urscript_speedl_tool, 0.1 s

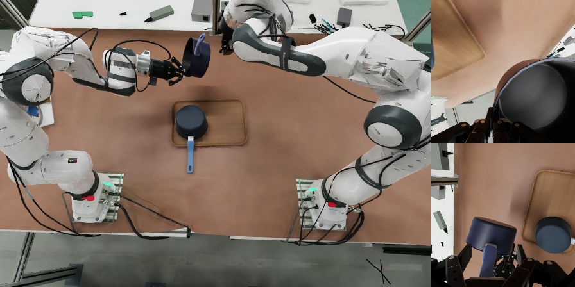R 24 712 705, -25 91 33, 16 37 -91, 70. L -118 918 715, 93 37 7, 9 -41 91, 6. Camera 1153, 1 93 38, 100 -1 0

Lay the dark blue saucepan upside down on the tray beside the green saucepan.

speedl(in_tool([0.000, 0.000, 0.000, -0.01, -0.02, -0.01]), a=5) # right
rq_move(55) # right
speedl(in_tool([-0.095, -0.024, 0.107, -0.26, -0.43, -0.11]), a=5) # left
rq_move(255) # left
